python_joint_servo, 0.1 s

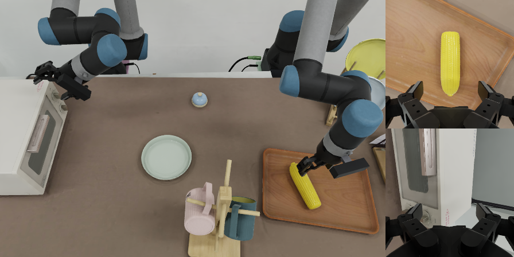R joints -177 -97 109 -97 -146 5, 421 -467 257, 0 -83 -56, 1 -56 83, 85. L joints -197 -65 90 -115 -90 -32, 645 362 136, -1 0 -100, 26 -96 0, 85. Camera 1008 -34 918, -55 2 -83, 1 100 1
right.servo_j([-3.084, -1.701, 1.904, -1.697, -2.542, 0.087])
right.gripper.move(0.085)
left.servo_j([-3.440, -1.133, 1.570, -2.002, -1.572, -0.567])
left.gripper.move(0.085)

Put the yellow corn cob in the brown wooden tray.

left.servo_j([-3.441, -1.132, 1.572, -2.006, -1.572, -0.568])
